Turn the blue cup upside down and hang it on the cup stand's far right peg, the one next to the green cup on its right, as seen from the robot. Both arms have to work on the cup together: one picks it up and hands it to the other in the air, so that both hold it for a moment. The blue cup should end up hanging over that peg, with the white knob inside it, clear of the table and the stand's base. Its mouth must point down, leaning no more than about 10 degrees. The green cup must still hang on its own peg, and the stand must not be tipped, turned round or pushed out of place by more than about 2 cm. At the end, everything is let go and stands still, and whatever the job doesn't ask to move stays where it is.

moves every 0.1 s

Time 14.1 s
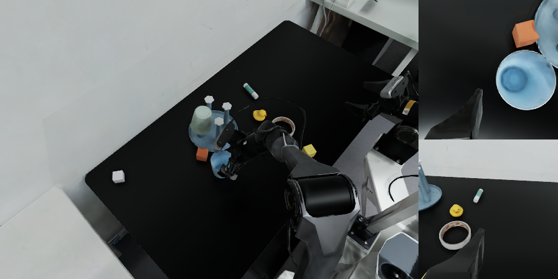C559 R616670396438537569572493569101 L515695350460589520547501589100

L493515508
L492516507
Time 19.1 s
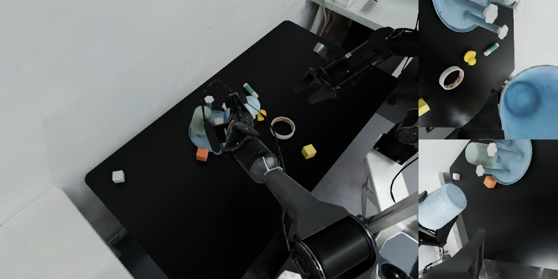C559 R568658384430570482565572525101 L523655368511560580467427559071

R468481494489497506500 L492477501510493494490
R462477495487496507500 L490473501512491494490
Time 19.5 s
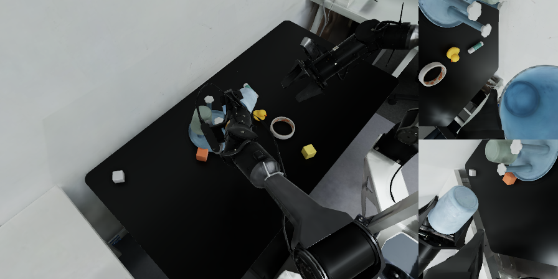C559 R558652383427563473560578518101 L520649368508551586458424549071

R469479493489497507500 L490477499509492495490
R463475493488496508500 L488474499511491494490
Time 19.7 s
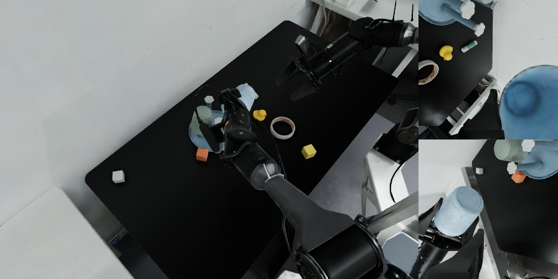C559 R554650383426560470558580515101 L519647368506549587455423546071

R473480494491497506500 L490479499509493496490
R473479494490497507500 L489479497509493496490
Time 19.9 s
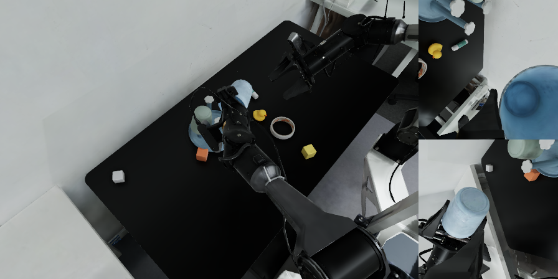C559 R547646382423554466554583510101 L517643369503543590450423539071

R471476494489496508500 L488478496509492495490
R466472494487496510500 L486475495510490494490
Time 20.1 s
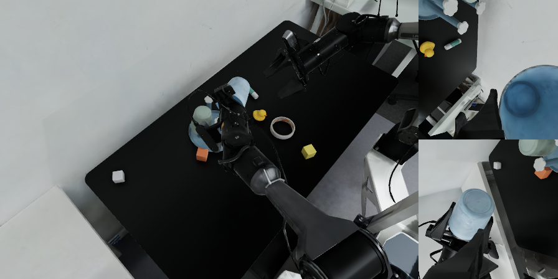C559 R542643382422549462551586506101 L514640368500539592446423533071

R475478494491496508500 L489480496508493496490
R479478495491496507500 L492485497506495497490
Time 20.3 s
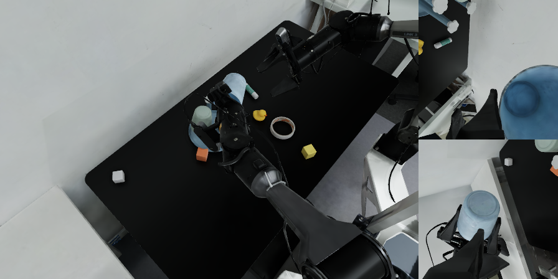C559 R538640381420543458547588501101 L512637368497536593443423528071

R481479496492496507500 L495489497505496498490
R481478497492497507500 L496490497504497498490
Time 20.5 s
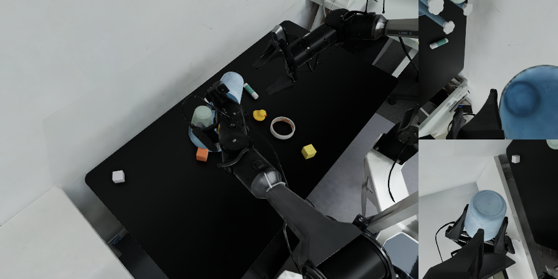C559 R535637381419539456544590498101 L511636368495534594441423525071

R484481496492497507500 L497490497504497499490
R487483497493498506500 L498491497503498499490
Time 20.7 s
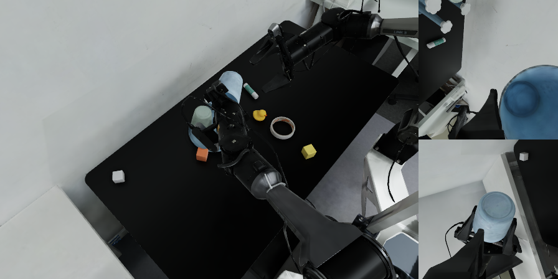C559 R532635382418535454541591495101 L510635368494533594441423523071

R490486496495497505500 L498492497503498499490
R492488497496497504500 L499493497
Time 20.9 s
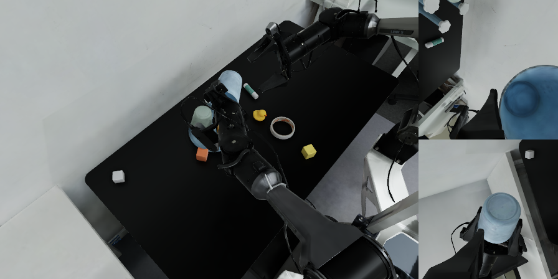C559 R530634382417532453539592493101 L510635368493533594440423523071

R493488497496497504500 L500494497
R493489497496498504500 L500495498
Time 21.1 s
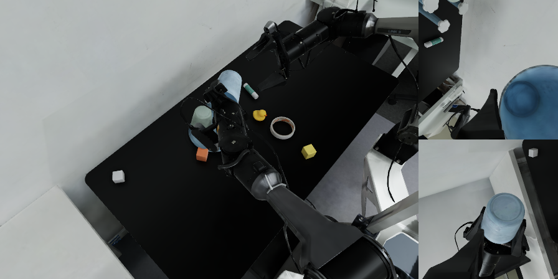C559 R529632382417530452538592491101 L510635368493532594440423522071

R494488498496498504500 L501495498
R494488498496498504500 L501495498
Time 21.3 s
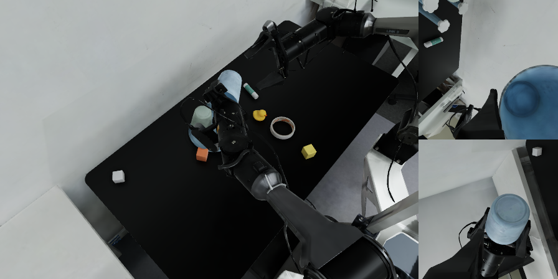C559 R528631382417528452537592490101 L510635368493532594440423522071

R496490497497498503500 L501495498
R498493497498498502500 L501495498
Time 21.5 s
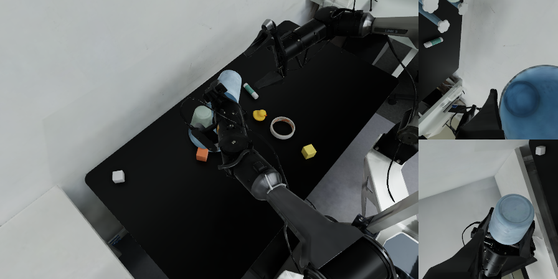C559 R528630382417526452536593489101 L510635368493532594440423522071

R499495497 L501495498
R499496497 L500495498
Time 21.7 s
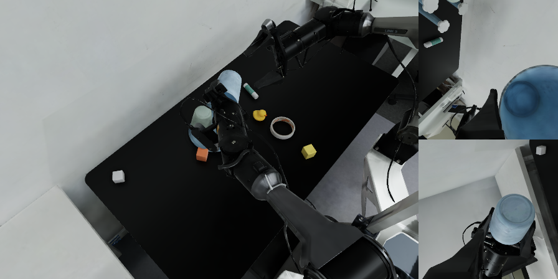C559 R527630382417526451536593488101 L510635368493532594440423522071

R500496497 L500495498
R500496497 L501495498
R500496497 L501495498
R500496497 L501495498
R500496497 L501495498
R500496497 L501495498
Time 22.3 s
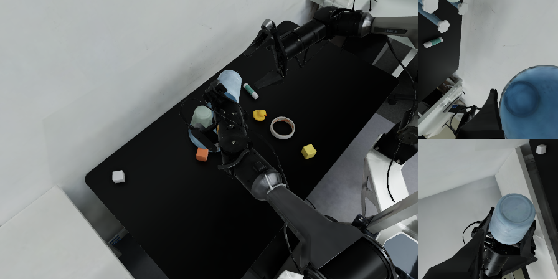C559 R527630382417526451536593488101 L510635368493532594440423522071

R500496497 L501495498
R500497498 L501495498
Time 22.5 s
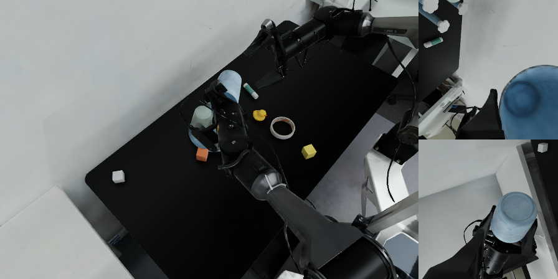C559 R527630381417525450535593488101 L510635368493532594440423522071

L501495498
L501495498
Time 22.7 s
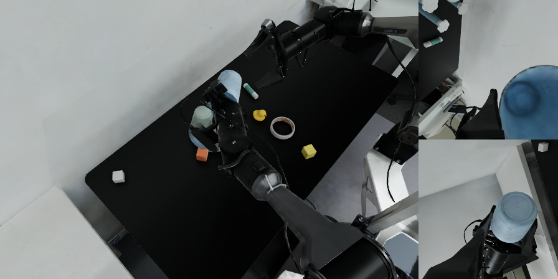C559 R527630381417525450535593488101 L510634367493532594440423521071

L501496498
L501498499
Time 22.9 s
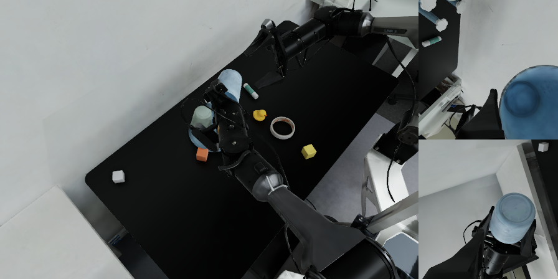C559 R527629381417525450535593488101 L510634367493531595440423521071

hold
hold
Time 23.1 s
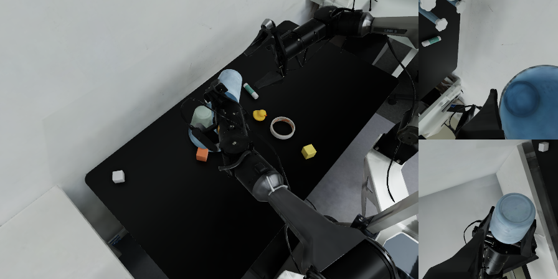C559 R527629381417525450535593488101 L510633367493531595440423521071

hold
R494500498
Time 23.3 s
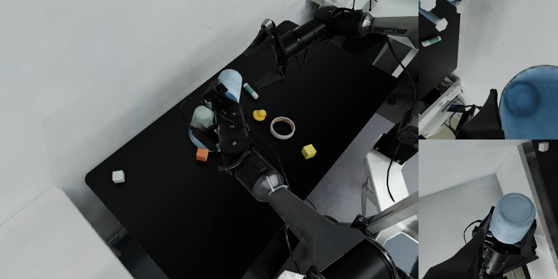C559 R527629381417525450535593488101 L510633367493531595440423521071

R488500495
R476502489500499500500
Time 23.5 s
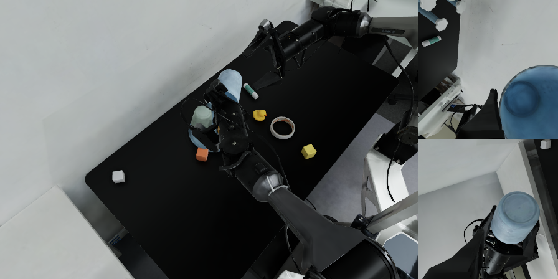C559 R525629379418524448535593489101 L510633367493531595440423521071

R467504485499499500500
R474504491
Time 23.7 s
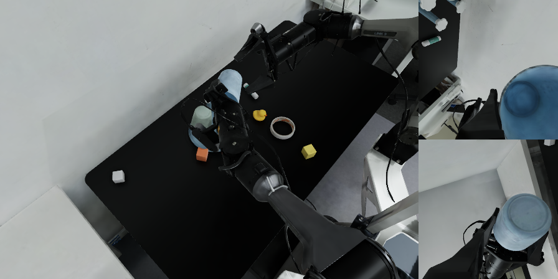C559 R520630376419524446535593489101 L510633367493531595440423521071

R479506493
R480506494
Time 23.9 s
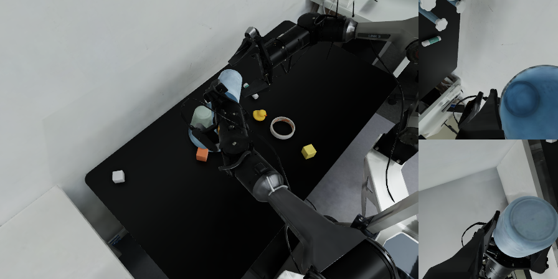C559 R517631374419524446535593489101 L510633367493531595440423521071

R483504497
R488503498
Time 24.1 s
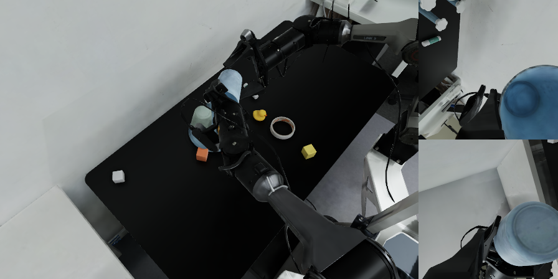C559 R514631373419524446535593489101 L510633367493531595440423521071

R493502501501502499460
R496501504501503500460
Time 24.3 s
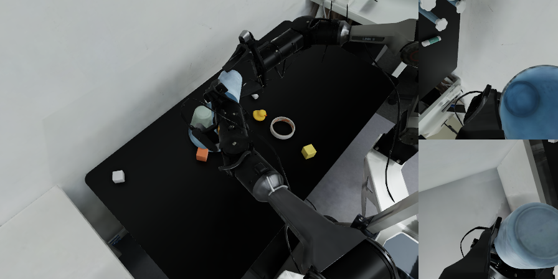C559 R514631372419524446535593489077 L510633367493531595440423521071

R497501504501503500461
R498502504501502499480
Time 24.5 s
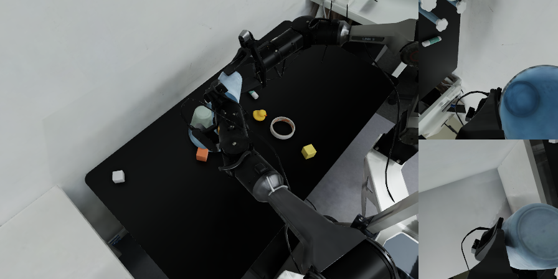C559 R513631372419524446535593489062 L510634367493531595440423521071

R499502504501502499486
R499502504501502499486
R499502504501502499486
R499502504
R499502504
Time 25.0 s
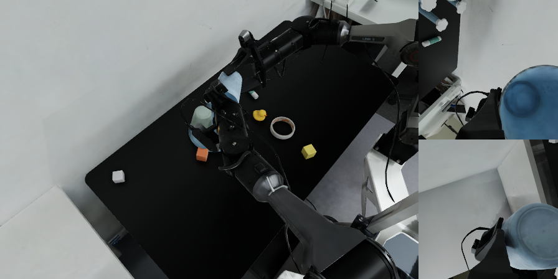C559 R513631372419524446535593489062 L510634367493531595440423521071

R499502504 L500499500500500500530
R499502504 L500499500500500500530
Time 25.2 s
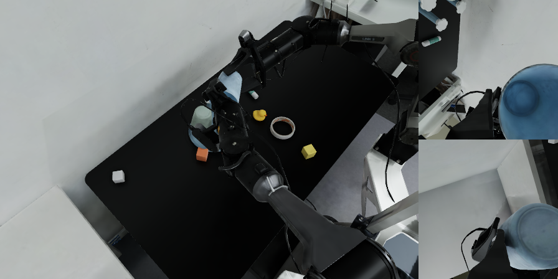C559 R513631373419524447535593488062 L510633367493531595439423521089

R499502503 L500499500500500500519
hold
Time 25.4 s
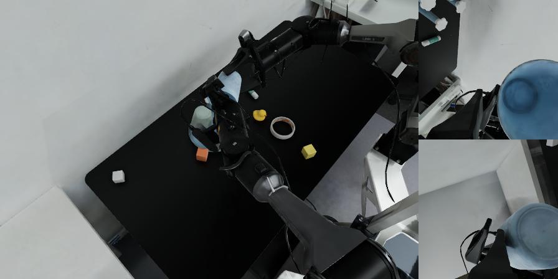C559 R513632373419525448536593489062 L510633367493531595439423520099

hold
hold
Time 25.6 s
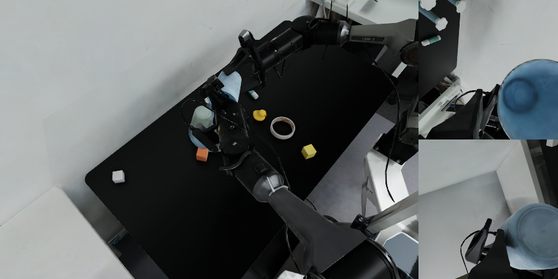C559 R513632373418525448536593489062 L510633367493531595439423520099

hold
L498497492
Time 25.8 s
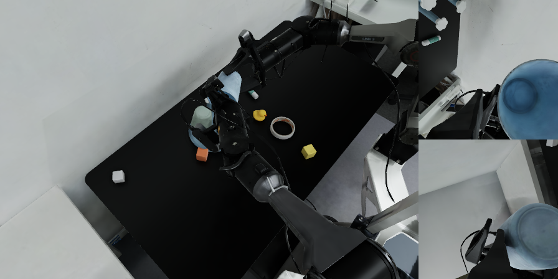C559 R513632373418525448536593489062 L510633367492531595439423520099

L496493484500499501500
R501501503502500501490 L488490475501497501500
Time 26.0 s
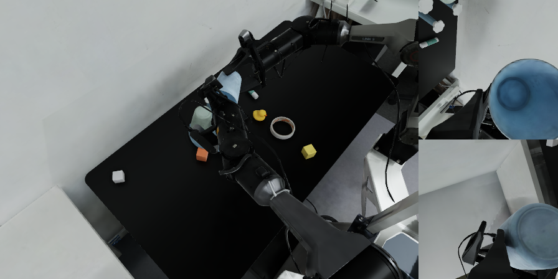C559 R513632373418525448536593489062 L508631364490530595440422519099

R501503506504499501490 L483492470501495500500
R501504508506498501490 L479494468501493500500
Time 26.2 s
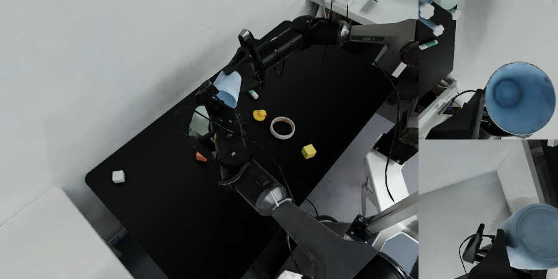C559 R513631373418525448535593490062 L505630359488530595439422516100

R502509510510497502490 L471492470501490501500
R503513511514496502490 L467493473501489502500
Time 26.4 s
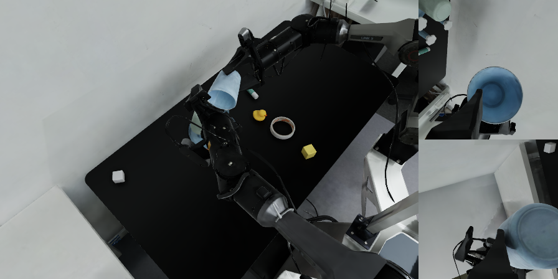C559 R513633375419528449535594495062 L499627354481528594440421511100

R503512509515495502490 L466497475501489501500
R502507505511496502490 L478501484500493500500
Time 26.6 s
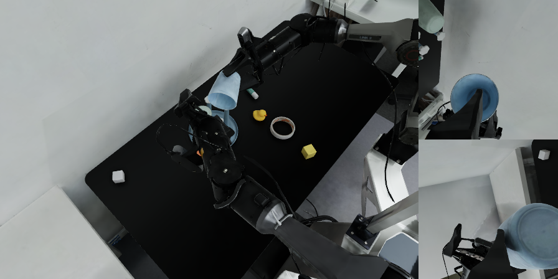C559 R513635377419531449534594503062 L494626350474527593440420507100

R502507505511496502490 L477501485500492500500
R502509506513495502490 L472500484501490501500
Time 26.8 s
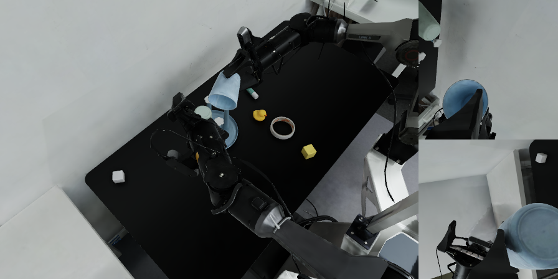C559 R513637377420533450533594509062 L490626348471527592440420504100

R502510507515495502490 L465498480501488501500
R502513509519493502490 L466498481501488501500
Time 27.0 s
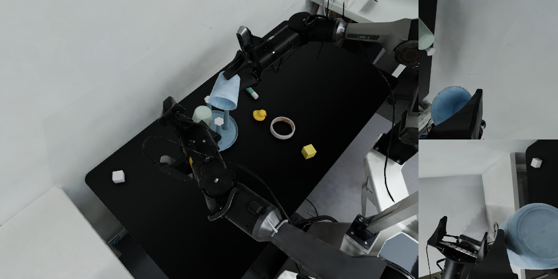C559 R513638379421537451532593518062 L485625345465526590440420500100

R502515511521492502490 L471499484501490501500
R502517513523492503490 L482500491501494501500
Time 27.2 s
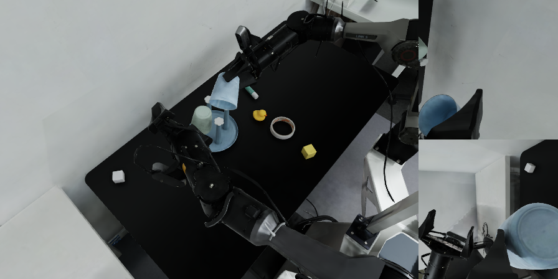C559 R513641380423542452530590530062 L480625341459525588441419496100

R503518513524491503490 L491500496501497500500
R502517513524491502490 L496501500
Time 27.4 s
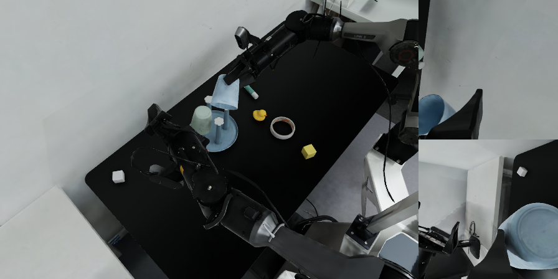C559 R513644382425547454527586543062 L479624341458525587442419495100

R501516515524491502490 L498502501
R501516516524491502490 L498502501
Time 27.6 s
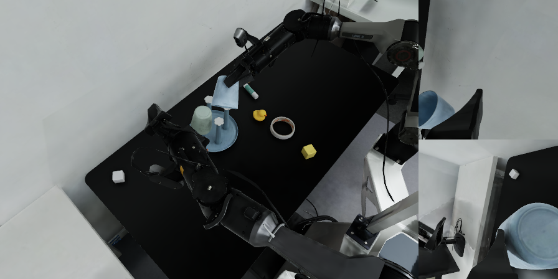C559 R513646384427552457524580555062 L479624341458525587442419495100

R502516517524491502490 L498502501
R502515518524491502490 L498502501
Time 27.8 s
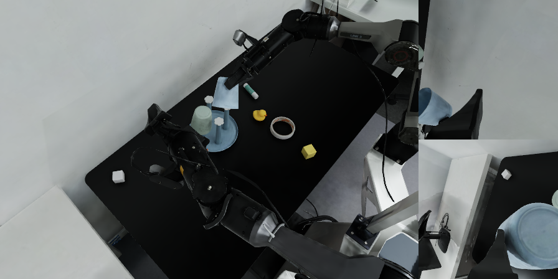C559 R514648385428556459521574564062 L479624341458525587442419495100

R502515518524490502490 L498502501
R501514519524490501490 L498502501
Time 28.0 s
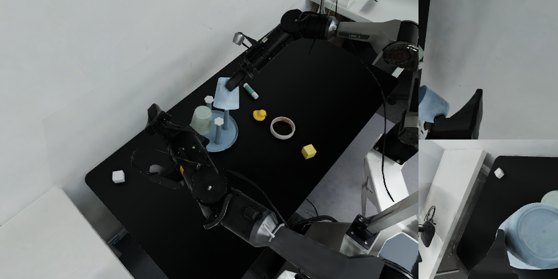C559 R514651387430560462516566574062 L479624341458525587442419495100

R500513520524490501490 L498502501
R500513521524491501490 L498502501
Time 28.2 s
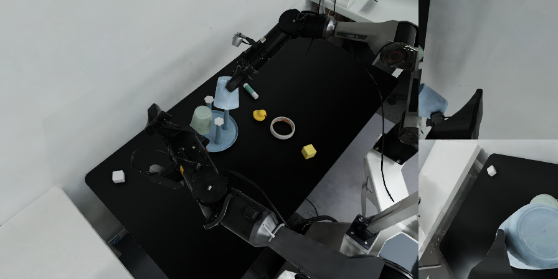C559 R514653390432565465511555583062 L479624341458525587442419495100

R501512521524490501490 L498502501
R501511522524490501490 L498502500
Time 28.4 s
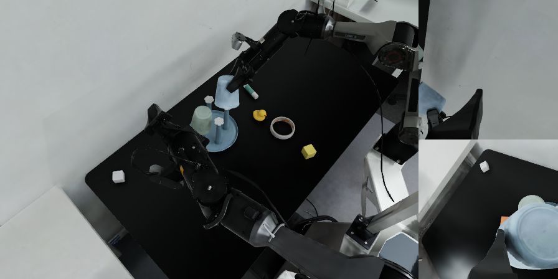C559 R515656393434570471504542591062 L478624341458525587442419494100

R500510522524490501490 L498502501
R499509523523490501490 L498502501
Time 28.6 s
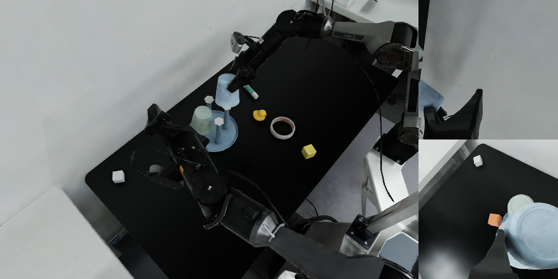C559 R515658396436573476498530595062 L478624341458525587441419494100

R499508521521491501490 L498503501
R499505517516493500490 L498502500
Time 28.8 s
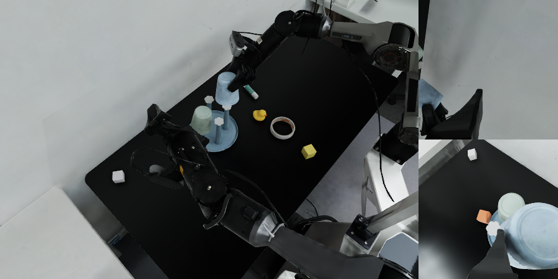C559 R515660399437575480492520598062 L478624341458525587441419494100

R500504515514494500490 L499502500
R499502514512495500490 L499502501
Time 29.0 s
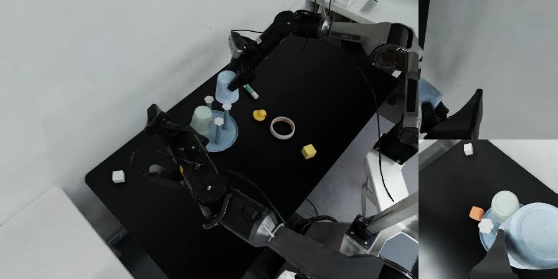C559 R515660401438577483489513599062 L478624341458525587441419494100

R500502513512495500490 L499502501
R499502512511495500490 L499502500
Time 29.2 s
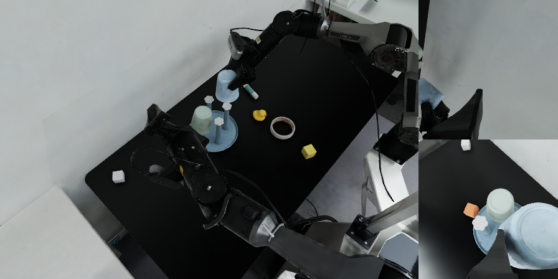C559 R515661403439578485486508599062 L478624341458525587441419494100

R499501510508496501490 L499502500
R499501510508497501490 L499502501
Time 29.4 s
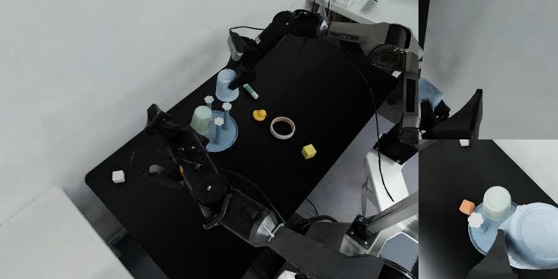C559 R515662403440579487483504599062 L478624341458525587441419494100

R499501510509497501490 L499502501
R499500509507498501490 L499502500
